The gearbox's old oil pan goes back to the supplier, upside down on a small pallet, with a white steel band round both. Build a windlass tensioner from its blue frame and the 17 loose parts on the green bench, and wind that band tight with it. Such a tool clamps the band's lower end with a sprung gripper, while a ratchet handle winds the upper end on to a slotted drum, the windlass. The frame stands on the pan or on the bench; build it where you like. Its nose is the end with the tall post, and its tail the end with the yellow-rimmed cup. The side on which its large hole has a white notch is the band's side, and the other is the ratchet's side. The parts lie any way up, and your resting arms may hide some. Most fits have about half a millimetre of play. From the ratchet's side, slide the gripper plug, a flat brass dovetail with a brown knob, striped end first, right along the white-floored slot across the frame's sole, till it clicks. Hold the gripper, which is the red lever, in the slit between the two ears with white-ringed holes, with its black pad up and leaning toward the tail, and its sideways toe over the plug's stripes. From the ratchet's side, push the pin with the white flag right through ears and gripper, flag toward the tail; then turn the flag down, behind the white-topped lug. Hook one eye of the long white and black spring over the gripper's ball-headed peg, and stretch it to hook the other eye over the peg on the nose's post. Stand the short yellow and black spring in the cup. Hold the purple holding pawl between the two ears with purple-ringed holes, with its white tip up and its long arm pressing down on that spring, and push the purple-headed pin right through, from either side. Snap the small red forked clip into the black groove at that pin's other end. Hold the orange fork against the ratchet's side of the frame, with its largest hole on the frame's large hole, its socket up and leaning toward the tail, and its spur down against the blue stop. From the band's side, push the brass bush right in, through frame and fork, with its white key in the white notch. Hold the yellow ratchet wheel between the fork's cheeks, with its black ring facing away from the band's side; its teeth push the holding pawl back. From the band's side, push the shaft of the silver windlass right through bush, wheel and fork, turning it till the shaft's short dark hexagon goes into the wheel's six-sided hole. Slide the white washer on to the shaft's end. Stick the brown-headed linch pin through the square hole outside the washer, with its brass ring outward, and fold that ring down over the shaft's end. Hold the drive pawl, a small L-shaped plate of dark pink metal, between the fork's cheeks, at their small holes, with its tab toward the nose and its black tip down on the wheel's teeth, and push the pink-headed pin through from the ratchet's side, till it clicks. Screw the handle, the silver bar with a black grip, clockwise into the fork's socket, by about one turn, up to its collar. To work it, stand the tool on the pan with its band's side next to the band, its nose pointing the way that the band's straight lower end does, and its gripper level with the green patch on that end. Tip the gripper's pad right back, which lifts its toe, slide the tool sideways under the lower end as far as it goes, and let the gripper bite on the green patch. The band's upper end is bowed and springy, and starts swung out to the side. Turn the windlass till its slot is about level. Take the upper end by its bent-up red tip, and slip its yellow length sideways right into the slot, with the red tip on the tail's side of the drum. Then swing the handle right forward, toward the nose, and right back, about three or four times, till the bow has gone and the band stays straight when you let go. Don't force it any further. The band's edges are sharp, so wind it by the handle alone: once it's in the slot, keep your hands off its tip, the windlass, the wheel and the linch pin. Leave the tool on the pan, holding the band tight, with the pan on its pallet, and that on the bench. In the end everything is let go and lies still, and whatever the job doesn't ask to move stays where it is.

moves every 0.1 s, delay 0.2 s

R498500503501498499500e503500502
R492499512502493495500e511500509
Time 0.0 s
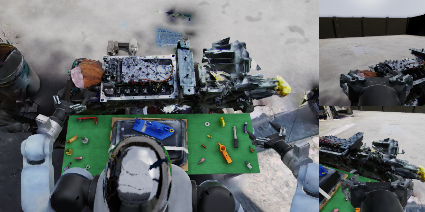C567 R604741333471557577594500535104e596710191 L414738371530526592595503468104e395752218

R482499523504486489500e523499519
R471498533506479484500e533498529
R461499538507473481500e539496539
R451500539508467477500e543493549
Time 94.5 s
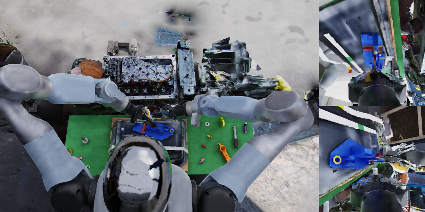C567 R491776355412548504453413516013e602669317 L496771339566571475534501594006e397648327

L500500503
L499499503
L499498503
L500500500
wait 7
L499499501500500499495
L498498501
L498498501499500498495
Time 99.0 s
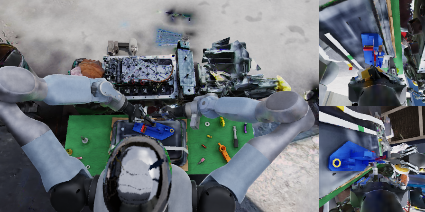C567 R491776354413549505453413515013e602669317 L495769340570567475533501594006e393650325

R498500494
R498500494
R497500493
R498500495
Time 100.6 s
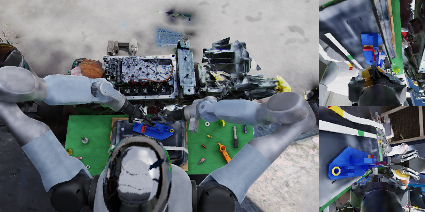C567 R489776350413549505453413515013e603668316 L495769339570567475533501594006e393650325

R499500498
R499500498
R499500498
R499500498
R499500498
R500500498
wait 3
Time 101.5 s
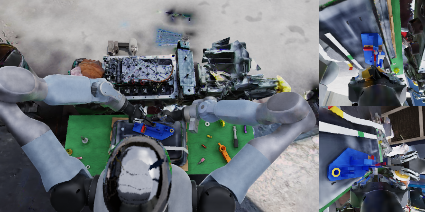C567 R489776350413549505453413515013e603668316 L495769339570567475533501594006e393650325

L500500501500500499514
L500500501500500499507
hold
hold
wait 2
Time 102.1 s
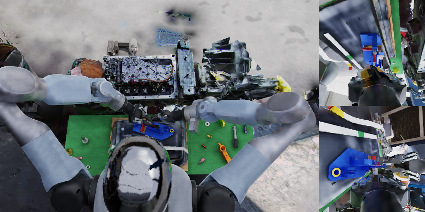C567 R489776350413549505452413515013e603668316 L495769340570567475533501594013e393650325

hold
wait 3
R499500500501499505504 L496496501
R499500500502498509500 L492492503
R500500502501498511500 L487487505
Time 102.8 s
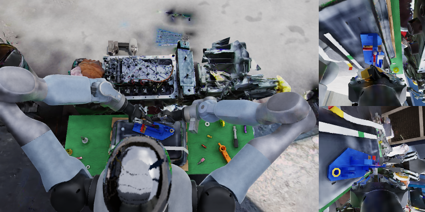C567 R489776349412547504454412514013e603670316 L495769339570567474533501594013e392650324

R500500503502498511500 L484485505
R500500504503498511500 L484487498
R501500505503498510500 L487490491
R501500505502499507500 L491494490
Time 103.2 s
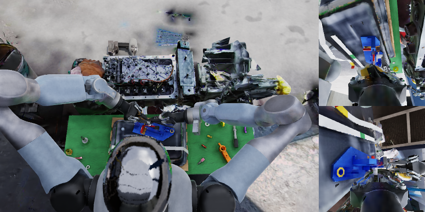C567 R489776348405532501468406510013e604678317 L489764340570567475533501594013e388648320

R500500505501501503500 L493496491
R500500505 L493497491
R500500504 L494497491
R500500504 L495497493
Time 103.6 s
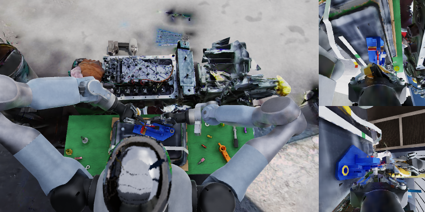C567 R489776348404526501474404508013e604682318 L486762336570566475533501594013e385646316

R500500504 L496498495
R500500503 L496499496
R500500503500500500514 L498500497
R500500504500500500509
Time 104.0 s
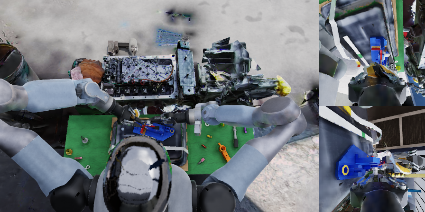C567 R489776348404526501474404508013e604682318 L484761334570566475533501594013e383645314

R500500504500501500506
R500500504
R500500504
R500500504
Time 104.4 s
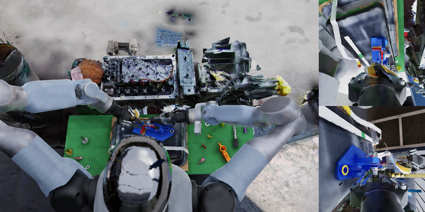C567 R489776348404526500474404509022e604681318 L484761334570566475533501594013e383645313

R500500503
R500500503
R500500503499501495500
R501500503497502489500
R499497502497502487500
R498497501497501487500
R498497500497501487500
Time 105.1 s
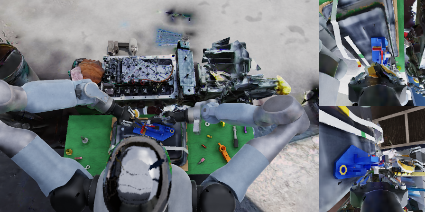C567 R490777349408539502462409513022e603675317 L484761334570567475533501594013e383645313

R499497501497502487500e494477498
R499498500497502487500e492478499
R498497501498501488500
R498498502498501488500
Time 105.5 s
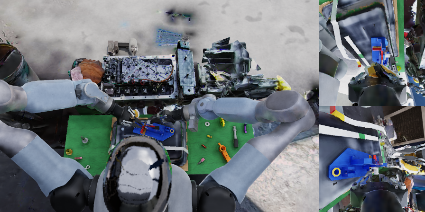C567 R490777348417556501445419519022e600665317 L484761334570567475533501594013e383645313

R500499502497501487500
R500499502497501487500
R499498503497500487500
R499498502496500487500
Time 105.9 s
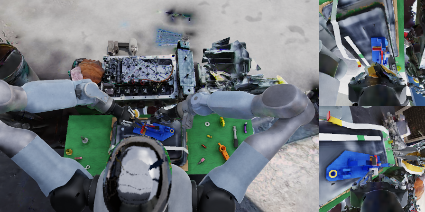C567 R490777348429570499431431524022e593655318 L484761334570567475533501594013e383645313

R498498503496500487500
R499499505497500487500
R499498506497500487500
R499498506497500487500
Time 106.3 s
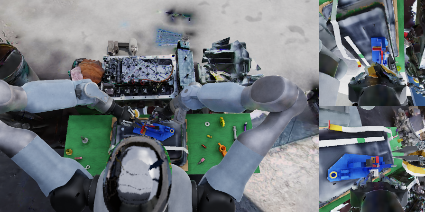C567 R490778347444583493419448528022e581646321 L484761334570567475533501594013e383645313

R499498506497500487500
R499498506497500487500e478495507
R498497507497500487500e482500508
R497498507496500488500
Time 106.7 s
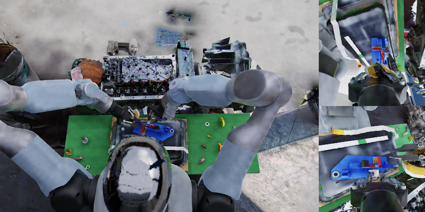C567 R491777347462592488411467530022e569640323 L484761334570567475533501594013e383645313

R496499506496500488500
R497499506496501488500e483508511
R497499506497501488500e489514513
R495499505496501488500
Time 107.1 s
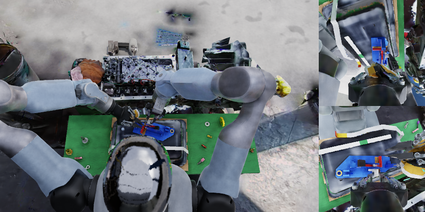C567 R491777347480596482406487531022e559640326 L484761334570567475533501594013e383645313

R495499504496500488500
R496499506497500488500e484519514
R498500506496501488500e490525516
R494500504495501489500
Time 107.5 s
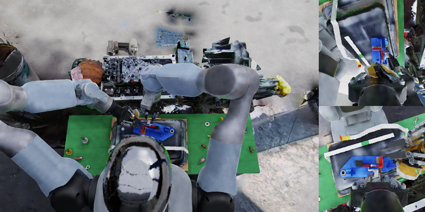C567 R492777347499597476405507531022e551645331 L484761334570567475533501594013e383645313

R495500504496501488500
R495500504499501493500e490516509
R495500504e503512506
R497500502
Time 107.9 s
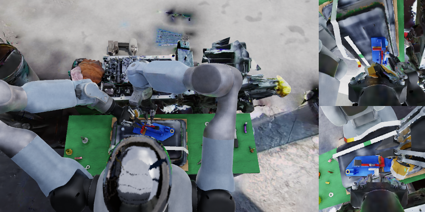C567 R491777347514595471407523530022e545651335 L484761334570567475533501594013e383645313

R497500502
R498500502
R498499502
R498499502
R498500502
R498500502
R498499502
R498499502
R498500502
R498500502
R498500502
R498499502
R498499502
R498500501
R498500501
R498500501
R498500501
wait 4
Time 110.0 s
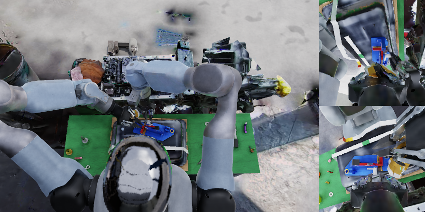C567 R491777348513595471407522531022e545654336 L484761334570567475533501594013e383645313

hold
R500499499498499498500
R501499498497499496500
R500500498497499496500e499516507
R500500498498499496500e502518507
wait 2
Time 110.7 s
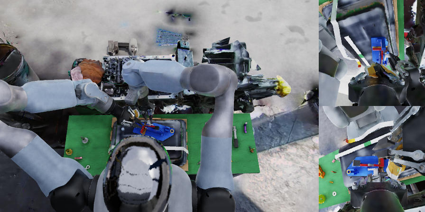C567 R491777347520593468409529528022e544657338 L484761334570567475533501594013e383645313

R500500501500499500495
R501500501500499500495
R500500500500500500490
R500500500500500500491
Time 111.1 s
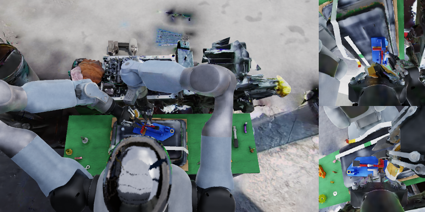C567 R491777347520593468409529528018e544659338 L484761334570567475533501594013e383645313

R500500500500500500492
R500500500500500500494
R500500500500500500495
R500500500500500500495
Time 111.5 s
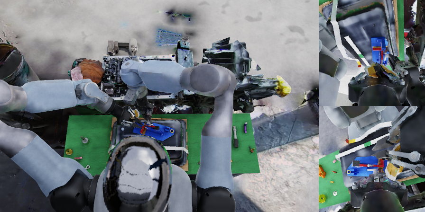C567 R491777347520593468409529528013e545659338 L484761334570567475533501594013e383645313

R500500500501500505505
R500500500503500510500
R500499500504500512500
R500499499504499512500e538504495
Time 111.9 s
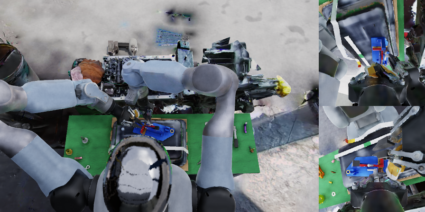C567 R491777347513594469407523529013e550659338 L484761334570567475533501594013e383645313

R499500498504499512500e540509495
R498500495503500512500
R498500494503499511500
R498500495503499512500
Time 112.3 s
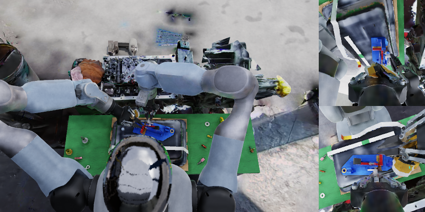C567 R491777348497597475405505530013e565660335 L484761334570567475533501594013e383645313

R499500495503499512500e535510490
R499500495503500512500e534512489
R498500495503499512500
R498500495503499512500
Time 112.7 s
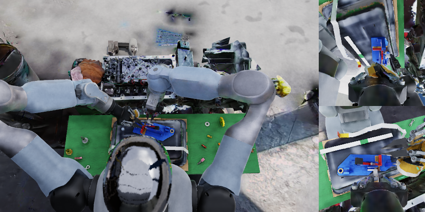C567 R491777348481596480405488529013e578662331 L484761334570567475533501594013e383645313

R499500495503499512500
R499500495503499512500
R499500495502500512500
R499500496502500512500
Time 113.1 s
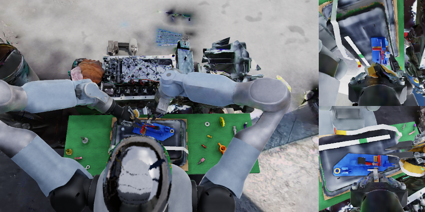C567 R490777348465593485409470527013e590666326 L484761334570567475533501594013e383645313

R499500496503500512500
R499500496503499512500
R499499496503499512500
R499500496503500511500
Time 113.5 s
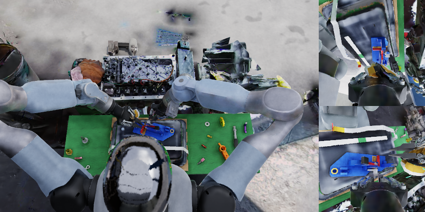C567 R490777348450586489415454525013e600672320 L484761334570567475533501594013e383645313

R499500496503500511500
R499500495503500512500
R498500496503500512500
R498500496503499512500
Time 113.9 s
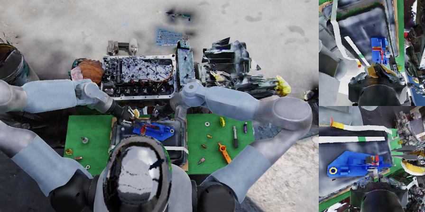C567 R490777348436577494424439522013e608678313 L484761334570567475533501594013e383645313

R499500496502499512500
R499500496501499512500
R499500497502499512500
R499500498502499512500
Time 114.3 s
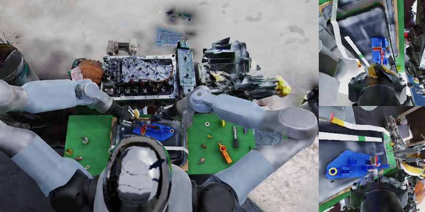C567 R490776348424565496435426519013e613684307 L484761334570567475533501594013e383645313

R499500498502499512500
R499500498502498512500
R499500498502498512500
R500500498502499512500
